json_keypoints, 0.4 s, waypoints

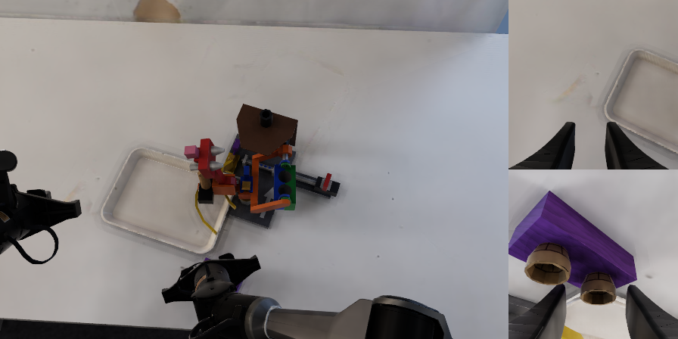R 188 93 43, 46 19 -87, -40 92 -1, 41. L 227 331 247, 58 12 -80, 17 -99 -3, 22. Camera -1 -14 873, 43 4 -90, 6 -100 -2
{"right": {"points": [133.5, 69.8, 147.2, 200.7, 64.4, 43.2, 176.1, 120.7, 42.6]}, "left": {"points": [157.5, 317.0, 343.1, 230.9, 310.6, 246.1, 223.9, 352.1, 247.2]}}

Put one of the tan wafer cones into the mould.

{"right": {"points": [134.7, 71.1, 146.7, 201.0, 71.5, 43.4, 180.1, 119.0, 43.1]}, "left": {"points": [157.6, 316.8, 342.9, 231.1, 310.2, 245.8, 223.9, 352.4, 246.9]}}
